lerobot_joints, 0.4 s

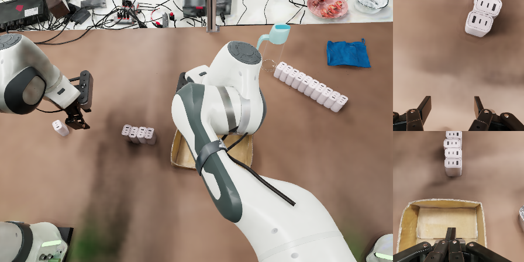R joints 121 73 -83 -108 95 109 -74, 358 58 135, 5 34 -94, 99 -14 0, 0. L joints -1 -1 -10 -154 -5 154 72, 410 442 95, 1 -5 -100, -98 -18 0, 66. Camera 7 0 782, 46 7 -89, 4 -100 -5
{"right_j1.pos": 121.0, "right_j2.pos": 72.9, "right_j3.pos": -83.1, "right_j4.pos": -108.4, "right_j5.pos": 95.0, "right_j6.pos": 108.7, "right_j7.pos": -73.8, "right_grip.pos": 0, "left_j1.pos": -1.5, "left_j2.pos": -1.0, "left_j3.pos": -10.4, "left_j4.pos": -154.1, "left_j5.pos": -4.6, "left_j6.pos": 154.5, "left_j7.pos": 72.3, "left_grip.pos": 75}

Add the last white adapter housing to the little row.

{"right_j1.pos": 120.9, "right_j2.pos": 72.9, "right_j3.pos": -83.1, "right_j4.pos": -108.4, "right_j5.pos": 95.0, "right_j6.pos": 108.7, "right_j7.pos": -73.8, "right_grip.pos": 0, "left_j1.pos": 7.2, "left_j2.pos": -1.9, "left_j3.pos": -3.1, "left_j4.pos": -155.2, "left_j5.pos": 0.7, "left_j6.pos": 153.6, "left_j7.pos": 60.1, "left_grip.pos": 75}
